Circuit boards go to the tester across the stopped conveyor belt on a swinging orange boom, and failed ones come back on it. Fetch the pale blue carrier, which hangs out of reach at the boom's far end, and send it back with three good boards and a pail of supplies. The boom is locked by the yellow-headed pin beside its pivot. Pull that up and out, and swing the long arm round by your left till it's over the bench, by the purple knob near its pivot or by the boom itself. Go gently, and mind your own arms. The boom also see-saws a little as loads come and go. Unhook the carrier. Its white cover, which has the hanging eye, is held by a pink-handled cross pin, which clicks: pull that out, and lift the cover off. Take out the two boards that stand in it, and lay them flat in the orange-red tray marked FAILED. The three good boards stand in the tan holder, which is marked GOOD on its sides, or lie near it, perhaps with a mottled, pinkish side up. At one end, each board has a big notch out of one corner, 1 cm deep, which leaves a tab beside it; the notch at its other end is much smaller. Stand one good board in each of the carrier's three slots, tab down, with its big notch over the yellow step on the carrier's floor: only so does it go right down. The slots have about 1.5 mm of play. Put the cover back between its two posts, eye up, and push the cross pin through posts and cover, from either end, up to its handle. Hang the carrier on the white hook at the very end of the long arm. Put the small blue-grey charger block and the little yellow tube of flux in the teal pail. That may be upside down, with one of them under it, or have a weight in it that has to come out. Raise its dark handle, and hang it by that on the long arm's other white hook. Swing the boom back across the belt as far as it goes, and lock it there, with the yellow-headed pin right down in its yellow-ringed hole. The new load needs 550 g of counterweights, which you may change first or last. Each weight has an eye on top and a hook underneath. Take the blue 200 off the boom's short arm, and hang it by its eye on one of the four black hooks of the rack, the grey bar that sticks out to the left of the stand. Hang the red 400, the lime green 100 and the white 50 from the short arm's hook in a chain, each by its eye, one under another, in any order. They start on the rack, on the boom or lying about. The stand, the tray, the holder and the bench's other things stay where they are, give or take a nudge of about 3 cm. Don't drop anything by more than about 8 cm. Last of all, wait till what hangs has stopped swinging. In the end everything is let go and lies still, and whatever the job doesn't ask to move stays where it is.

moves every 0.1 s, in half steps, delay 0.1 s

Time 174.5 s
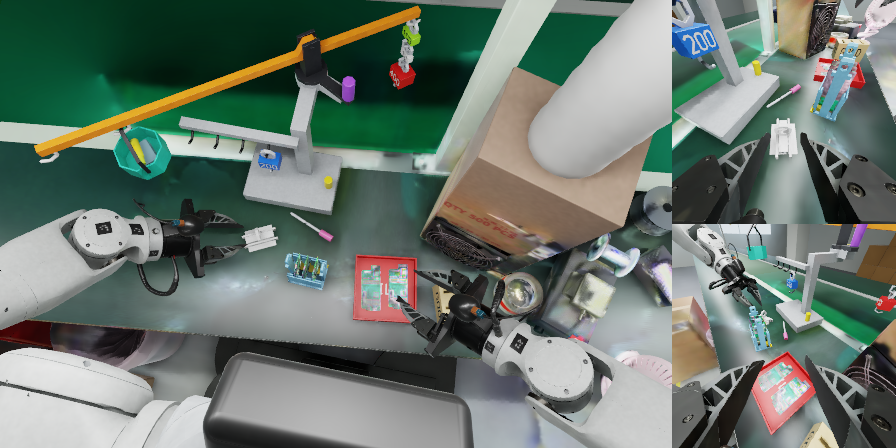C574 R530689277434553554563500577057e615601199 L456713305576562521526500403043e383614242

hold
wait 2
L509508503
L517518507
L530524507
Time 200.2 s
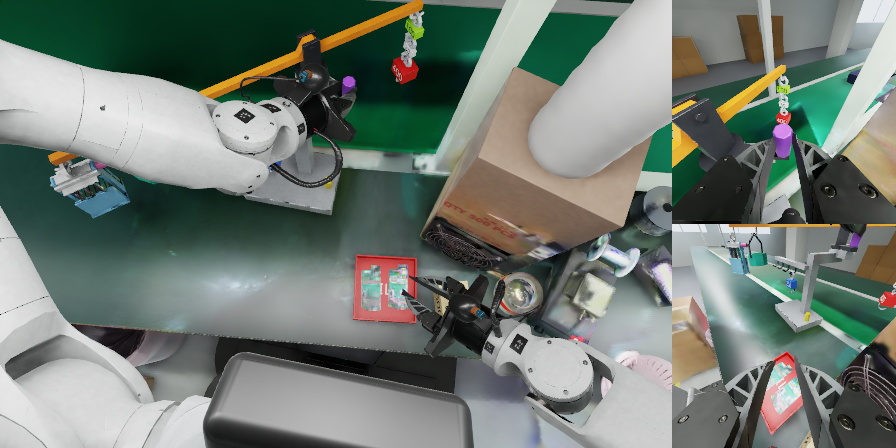C574 R531689277435553554564500577030e615601198 L507659354555550567577500437022e420568294

L488502490
L486500488
L481500485
L479500485
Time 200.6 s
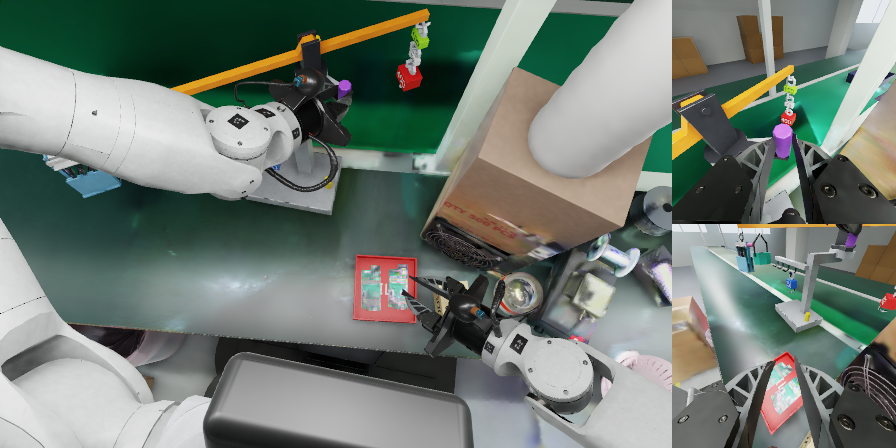C574 R531689277435553554564500577030e615601198 L505659352555550567577500437022e418568293

L477502484
L475502484
L469500485
L467500487
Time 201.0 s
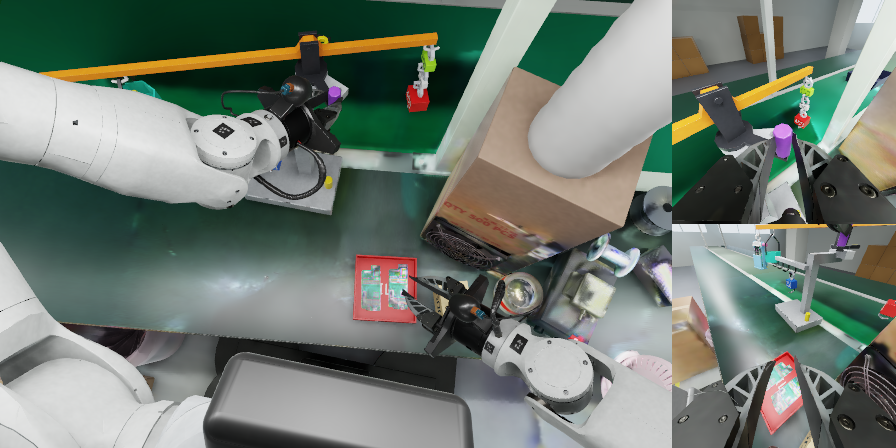C574 R531689277435553554564500577030e615601198 L501659349555550567577500437022e414567291

L464500490
L462500492
L459500495
L457500497
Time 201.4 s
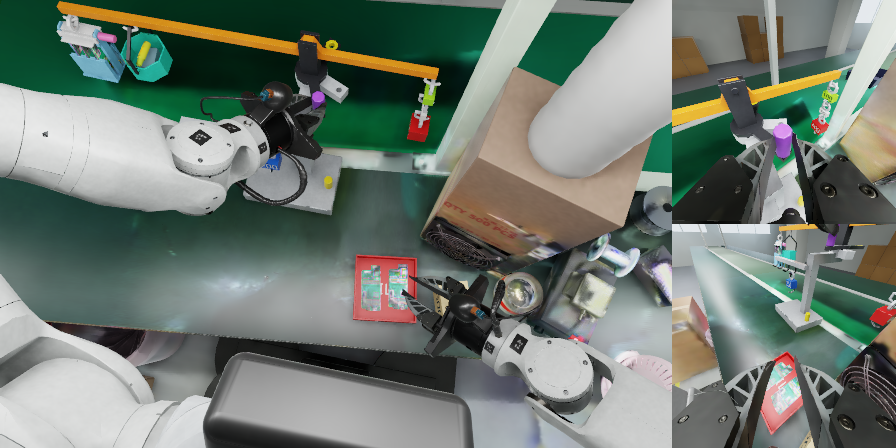C574 R531689277435553554564500577030e615601198 L494659347555550567577500436022e409567287

L456500503
L457500507
L455500512
L456500516
